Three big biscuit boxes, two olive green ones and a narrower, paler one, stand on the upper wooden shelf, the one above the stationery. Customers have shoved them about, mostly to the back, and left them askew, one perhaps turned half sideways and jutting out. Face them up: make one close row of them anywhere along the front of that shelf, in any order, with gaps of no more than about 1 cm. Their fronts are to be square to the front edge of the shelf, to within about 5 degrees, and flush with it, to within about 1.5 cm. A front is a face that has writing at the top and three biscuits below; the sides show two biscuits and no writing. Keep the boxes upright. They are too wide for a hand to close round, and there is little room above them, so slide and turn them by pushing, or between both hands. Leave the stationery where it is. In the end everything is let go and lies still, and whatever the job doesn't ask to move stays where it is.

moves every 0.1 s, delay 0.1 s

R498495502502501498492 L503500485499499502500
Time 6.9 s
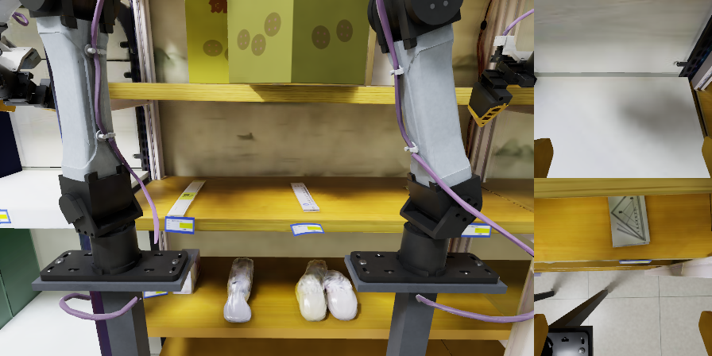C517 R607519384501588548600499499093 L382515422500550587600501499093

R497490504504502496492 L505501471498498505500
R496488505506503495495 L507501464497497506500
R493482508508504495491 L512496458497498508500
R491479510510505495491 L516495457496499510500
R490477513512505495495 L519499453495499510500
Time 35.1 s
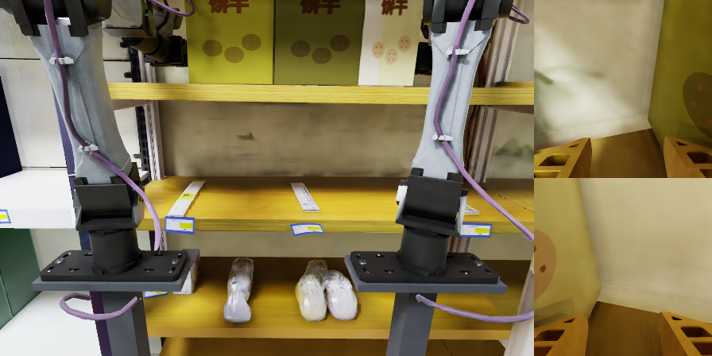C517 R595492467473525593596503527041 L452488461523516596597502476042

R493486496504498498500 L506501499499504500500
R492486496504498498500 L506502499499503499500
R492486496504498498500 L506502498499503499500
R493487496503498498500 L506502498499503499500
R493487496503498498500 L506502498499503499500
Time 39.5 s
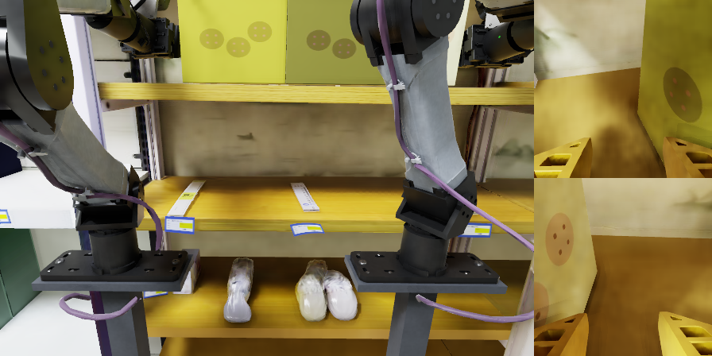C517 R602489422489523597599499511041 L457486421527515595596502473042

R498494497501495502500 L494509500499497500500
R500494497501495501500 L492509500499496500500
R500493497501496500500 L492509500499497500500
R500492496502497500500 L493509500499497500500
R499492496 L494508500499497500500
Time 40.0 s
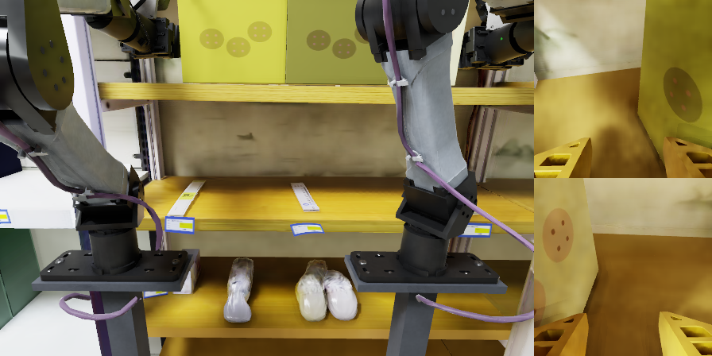C517 R602490422486524596599500514041 L457486421527515595596501473042

R498491496 L493508499499497501500
R498492497 L493508499499497501500
R499492497 L494508499500497501500
R499492497 L493508499500496501500
R498492497 L493508500499496501500
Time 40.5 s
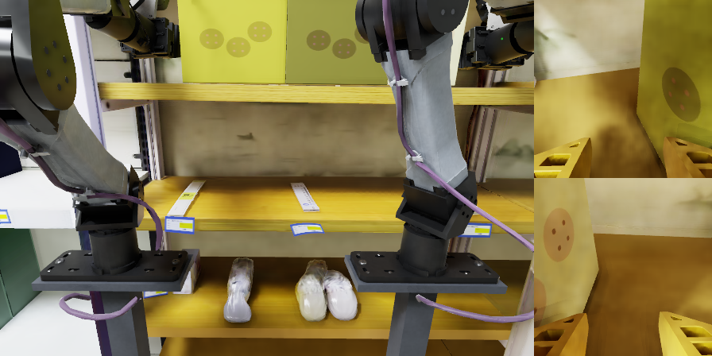C517 R602490422486523596599500514041 L458486421527515595596501472042

R499492497 L493509501499496501500
R499492497 L493509500499496501500
R498492497 L493508500500496501500
R499492497 L492508500499496501500
R499492497 L492509500499496501500
R498492497 L493508500499496501500
R499492497 L493508499500496501500
R486489498503493503500 L508508496499502500500
R474486500504489506500 L522507492499508499500
R467484498505486507500 L527508491499511498500
R462482496506484509500 L534508488498517496500
R457480494507481509500 L538508486498521495500
R453478491508479510500 L542508484498524495500
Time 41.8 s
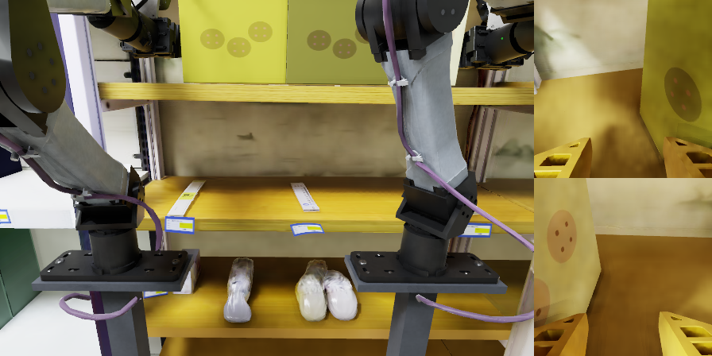C517 R602490422486523596599501514041 L458486421524515596597503475042

R453477488509480510500 L542508484498524495500
R453476485509480511500 L541508484498524495500
R455476481510481511500 L541508483498524495500
R456475477510483510500 L541508483498524495500
R456475478510483510500 L540508483498524496500
R455475482509483510500 L540507483499523496500
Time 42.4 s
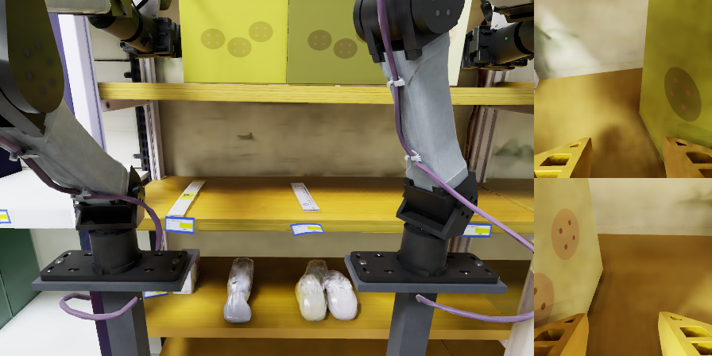C517 R602490420486522596599502514041 L458486421525515596597502474042

R464479488507486507500 L529508487499517497500
R472483491506489505500 L521509490499512498500
R474483493506489504500 L520509491499511498500
R479485495505491503500 L514509493499508499500
R484487495504493502500 L509509494499505500500
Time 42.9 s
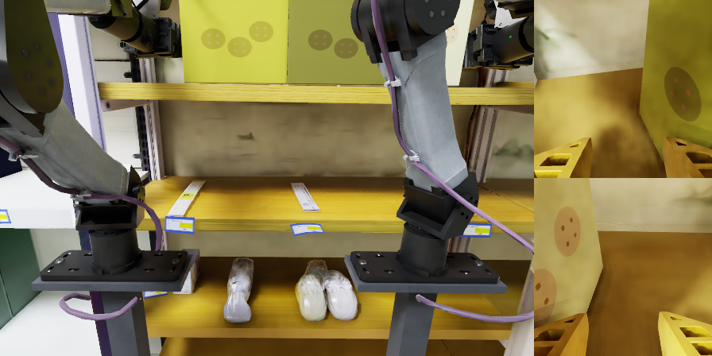C517 R602490418487523596599501513041 L458486421525515596597501474042

R487489496503494502500 L506510495499503500500
R490490496503495501500 L503510496499501500500
R491491497502496501500 L502510497
R494492497502497502500 L499510497498500500500
R497492497502497501500 L496510498498499501500
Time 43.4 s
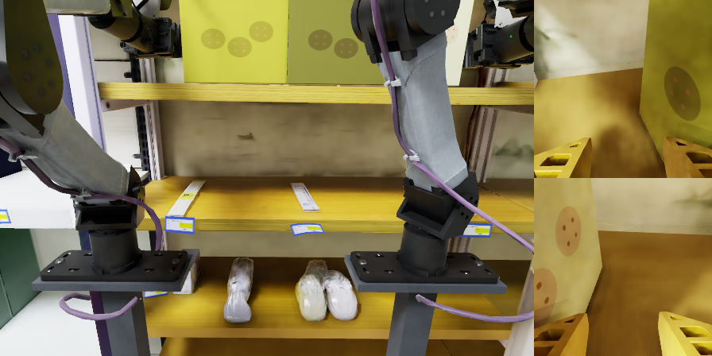C517 R602490418487523596599499514041 L458486421525515596597501474042

R500493497501498502500 L493510498498498501500
R501493497 L492510498
R500493497501498501500 L494510498
R499492497502498501500 L494510498499497501500
R498491497502498501500 L493510498499497501500
R498491497502498501500 L493510499498496501500
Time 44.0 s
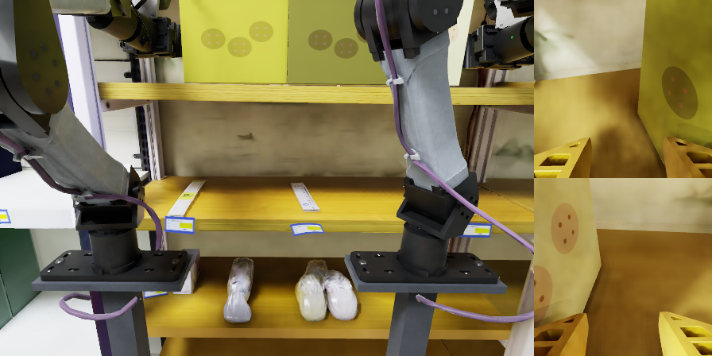C517 R603490418486524596599500514041 L458485421527514595596501472042

R498491497502498501500 L493510499498496501500
R498491497502498501500 L493510499498496501500
R498491497502498501500 L492510499498496501500
R498491497502498501500 L492510499498496501500
R498493497 L493510499498496501500
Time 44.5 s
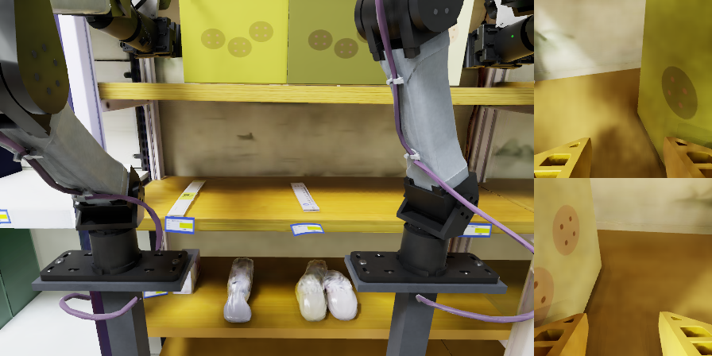C517 R603489418486524596599499515041 L458485421527514595596501472042

R498495497 L493510499498496501500
R499495497 L493510499498496501500
R499494498 L493510499498496501500
R499494498 L493509498499496501500
R499494498 L493509498499496501500
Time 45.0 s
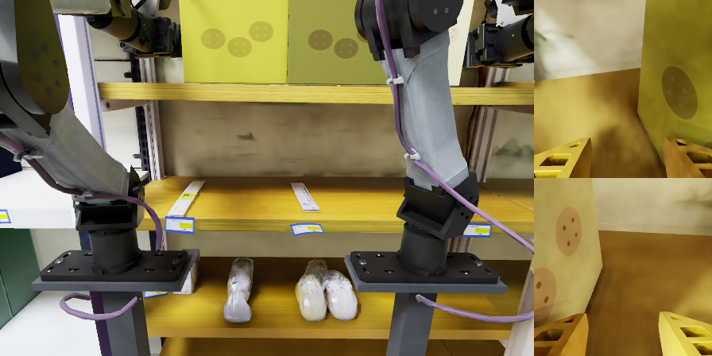C517 R603489418486524596599499515041 L458485421527514595596501472042

R499494498 L493510499498496501500
R499494498 L493510500498496501500
R499494498 L493510500498496501500
R499494498 L493510500498496501500
R498496498 L493510500498496501500
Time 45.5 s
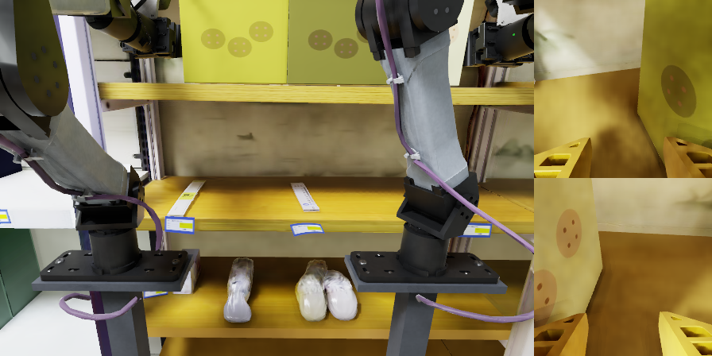C517 R603489418486523596599499515041 L458486420527514595596502472042

R498498499 L493510500498496501500
L493510501498496501500
L493509501498497501500
L494506501498497500500
L494503500499497500500
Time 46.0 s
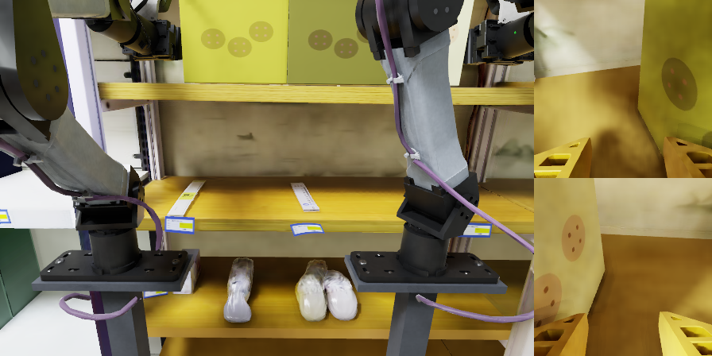C517 R602488417485522596599500516041 L458487420527514595596502473042

L496504500
L496504501
L496504501
L496504501
L496504501
L496504501
L496503501
L496502500
L496501500
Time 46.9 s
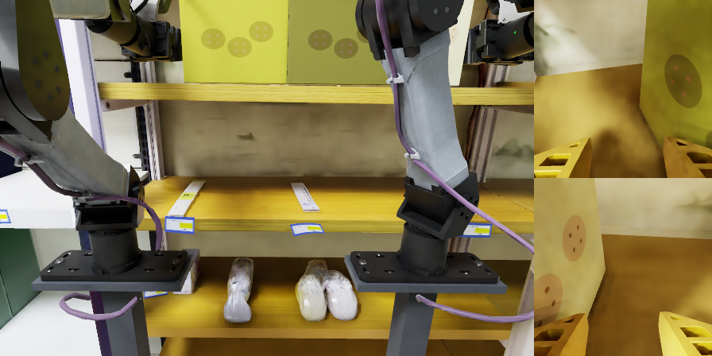C517 R602488417484522596599500516041 L458487420526515595596502473042

L497501500
L497501500
L497501500
L498501500
L498501500
L497501500
L498501500
R504500500 L493501500
R509500500 L489501500499497500500
R515500498500501500500 L483500496498495500500
R520501497499501500500 L484500492497496501500
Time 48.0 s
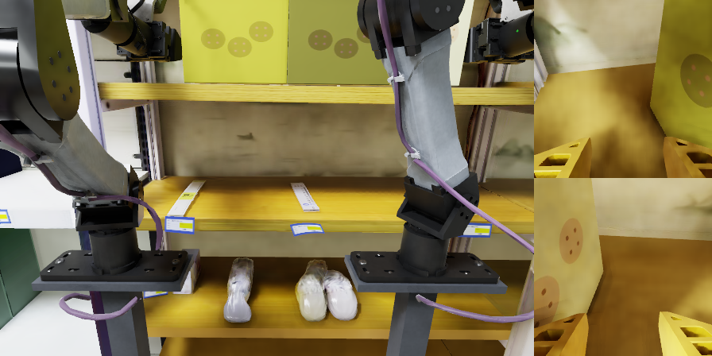C517 R604487417485522596599500515041 L454487420522515596597502478042

R519500488496505500509 L488497481494496501506
R516498481493507500509 L494491471492496502506
R511498476492509500512 L499486466491496502509
R508501477490509501508 L501486466492496502506
R506508479490508502500 L499494470491495501500
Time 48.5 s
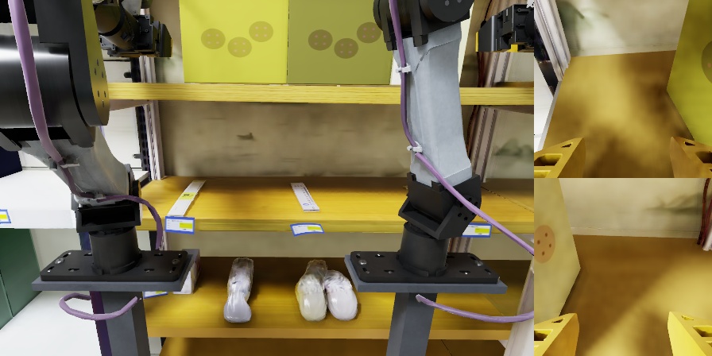C517 R612483411494525597600498507055 L450486414514522596599502485052

R504511486491506503500 L497501480491496500500
R503512488491505503508 L496502483492495500506
R503511490492505502508 L497498484494496501506
R505508489492505502500 L498495484496496501500
R505508490493505502500 L497493485497496502500
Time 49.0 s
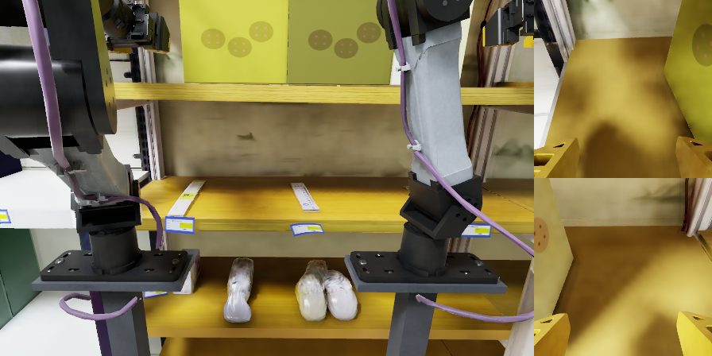C517 R614482406500531595600498500065 L450486408511531595599500489059

R505508490493505502500 L497493485497496502500
R505509491493505502500 L497492486497496502500
R505508490493505502500 L497491486497496502500
R504508493494503502500 L497493489498497501500
R503509495495502502500 L497494492499497501500
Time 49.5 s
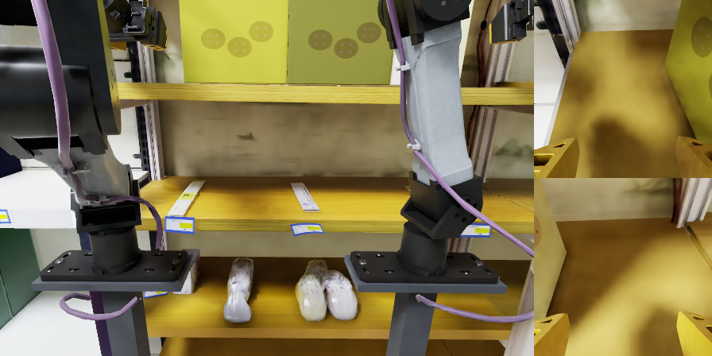C517 R615482402505534594600498495065 L449485404507534594600501492059

R502510497495501502500 L499496494
R502509498496501502500 L502494496
R502509498496501501500 L501494496
R502509498496501501500 L500493496
R502508498496501501500 L500493496
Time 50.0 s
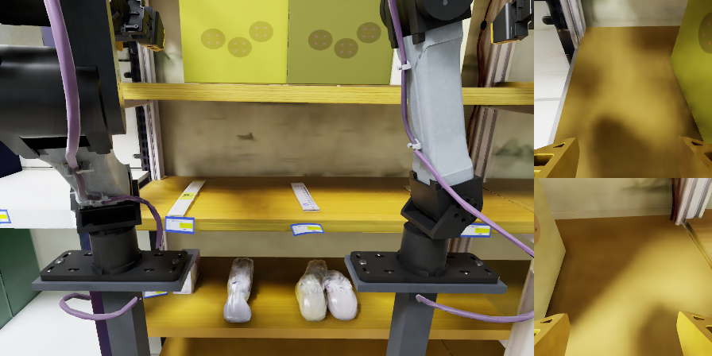C517 R615482402505535593600499495065 L448486404505536593600501494059

R502508498496501501500 L501493496
R502508498497501501500 L502493496
R503508498497501501500 L501493496
R503508498497501502500 L500493496
R503508498497501502500 L501493496
R502508499497501502500 L502493496
R502508499497501501500 L501493496
R502508499497501501500 L500493496
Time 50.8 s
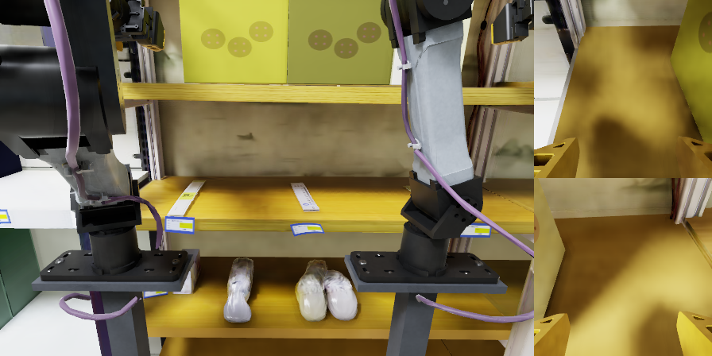C517 R616482402505536593600499495065 L448486403505536593600501494059

R502508499497501501500 L501493496
R502508499497501501500 L502493496
R501508499497501502500 L502493496
R501507499497501502500 L501493496
R501507499497501502500 L500493496
R501507499497501501500 L501493496
R501506499 L502493496
R501506499 L502493496
R501506499 L501493496
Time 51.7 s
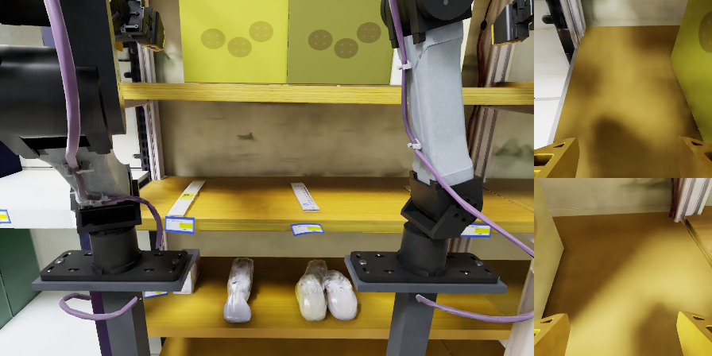C517 R616483402506537593600499494065 L448486403505536593600501494059

R501506499 L500492496
R501506499 L500493496
R501505499 L502493496
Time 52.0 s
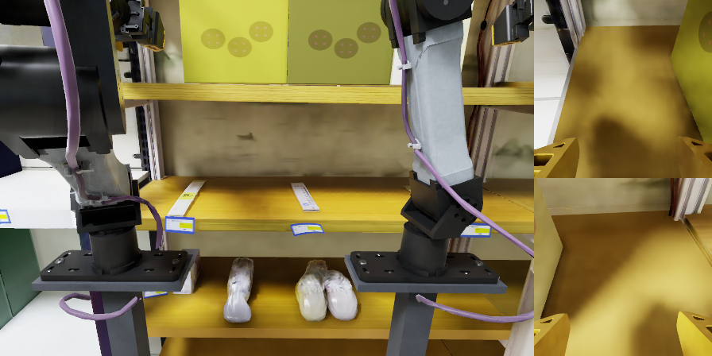C517 R616483402506537593600498494065 L448486403505536593600501494059

done
